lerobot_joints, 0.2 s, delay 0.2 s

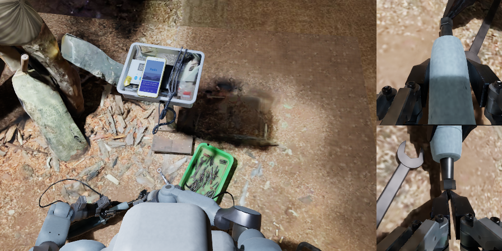R joints -38 87 -49 57 -29 -5 -27, 307 234 22, 10 61 -79, 81 41 42, 5. L joints 65 -51 -8 -45 -17 -22 64, 275 299 20, 22 -75 -62, -85 -46 26, 38. Camera 5 -46 1545, 42 2 -91, 2 -100 -1
{"right_j1.pos": -37.9, "right_j2.pos": 86.7, "right_j3.pos": -48.6, "right_j4.pos": 57.0, "right_j5.pos": -28.6, "right_j6.pos": -5.1, "right_j7.pos": -26.7, "right_grip.pos": 5, "left_j1.pos": 65.0, "left_j2.pos": -50.6, "left_j3.pos": -8.4, "left_j4.pos": -44.5, "left_j5.pos": -17.4, "left_j6.pos": -22.3, "left_j7.pos": 63.6, "left_grip.pos": 38}

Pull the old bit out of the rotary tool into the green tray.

{"right_j1.pos": -37.9, "right_j2.pos": 86.1, "right_j3.pos": -48.4, "right_j4.pos": 57.5, "right_j5.pos": -28.6, "right_j6.pos": -5.0, "right_j7.pos": -26.7, "right_grip.pos": 0, "left_j1.pos": 65.0, "left_j2.pos": -50.6, "left_j3.pos": -8.5, "left_j4.pos": -44.5, "left_j5.pos": -17.4, "left_j6.pos": -22.3, "left_j7.pos": 63.6, "left_grip.pos": 20}
